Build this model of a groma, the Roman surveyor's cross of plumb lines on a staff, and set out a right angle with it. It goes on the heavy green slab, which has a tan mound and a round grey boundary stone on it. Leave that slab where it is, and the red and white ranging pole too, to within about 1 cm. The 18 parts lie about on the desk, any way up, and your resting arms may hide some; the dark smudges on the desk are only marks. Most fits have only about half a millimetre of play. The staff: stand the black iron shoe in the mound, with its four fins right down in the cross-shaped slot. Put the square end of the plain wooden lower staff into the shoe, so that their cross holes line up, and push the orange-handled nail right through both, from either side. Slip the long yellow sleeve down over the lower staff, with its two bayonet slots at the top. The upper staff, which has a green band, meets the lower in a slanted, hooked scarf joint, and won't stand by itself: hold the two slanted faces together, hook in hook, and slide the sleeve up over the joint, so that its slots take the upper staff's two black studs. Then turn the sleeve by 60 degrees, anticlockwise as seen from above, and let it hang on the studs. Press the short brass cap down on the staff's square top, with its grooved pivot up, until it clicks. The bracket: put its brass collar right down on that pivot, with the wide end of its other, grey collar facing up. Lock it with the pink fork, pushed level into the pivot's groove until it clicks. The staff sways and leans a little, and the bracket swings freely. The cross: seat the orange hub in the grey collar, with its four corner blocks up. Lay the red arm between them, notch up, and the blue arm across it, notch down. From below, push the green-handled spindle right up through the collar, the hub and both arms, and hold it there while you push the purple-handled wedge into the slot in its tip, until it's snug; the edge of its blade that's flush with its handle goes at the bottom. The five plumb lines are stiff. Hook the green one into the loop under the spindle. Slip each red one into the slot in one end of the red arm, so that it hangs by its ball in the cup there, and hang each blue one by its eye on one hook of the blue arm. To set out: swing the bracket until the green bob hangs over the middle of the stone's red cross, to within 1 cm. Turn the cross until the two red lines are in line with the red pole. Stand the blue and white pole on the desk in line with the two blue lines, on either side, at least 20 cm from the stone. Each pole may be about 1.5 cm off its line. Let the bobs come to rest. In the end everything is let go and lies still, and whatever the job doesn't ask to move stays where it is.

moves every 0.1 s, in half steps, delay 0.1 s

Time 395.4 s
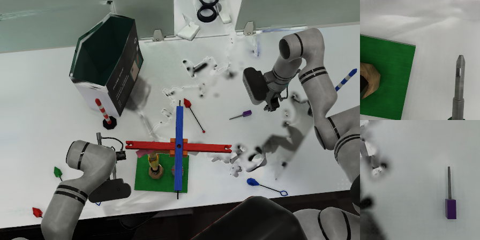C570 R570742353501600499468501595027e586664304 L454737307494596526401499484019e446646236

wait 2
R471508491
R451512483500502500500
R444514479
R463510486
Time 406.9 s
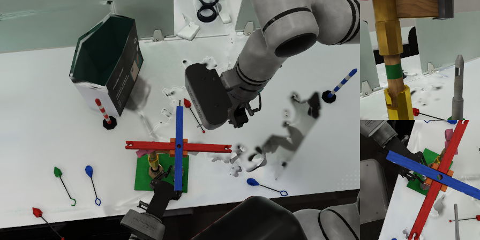C570 R526660310492600504459493591011e580594320 L499723297537522590591513460019e474678177

Re505492498 L504482517500496494490e483498504
L500486511
L498490510500498496490
L503488510500498496490
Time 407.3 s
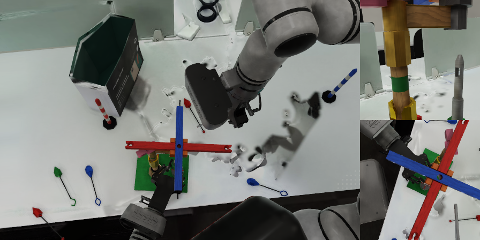C570 R526660310492600504459493591011e581594320 L500720300535520591592509463019e473678178

L503488510498496495490
L505488510
L500494506
L499498502
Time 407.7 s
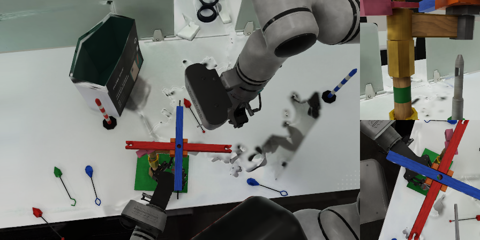C570 R526660310492600504459493591011e581594320 L501718301534520592593506464019e472678178

hold
hold
L501492498503500499490
L500484496507502498490
L499482497
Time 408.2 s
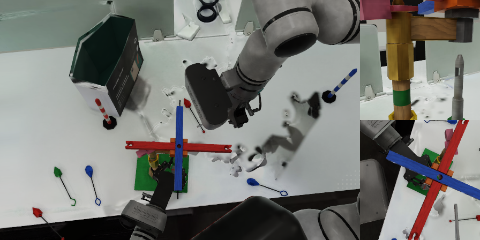C570 R526660310492600504459493591011e581594320 L501717301535519592593506463019e472678178

L496488499
L498488499
L500492500
L500492500
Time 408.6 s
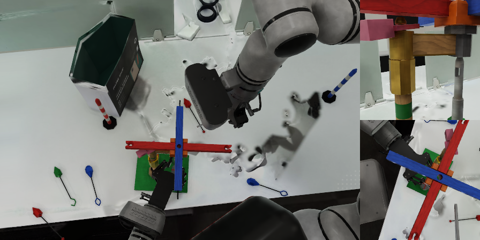C570 R526660310492600504459493591011e581594320 L501714301535517592593506463019e471677177

L500492500
L500492500
L500492500
L500494500e485496499
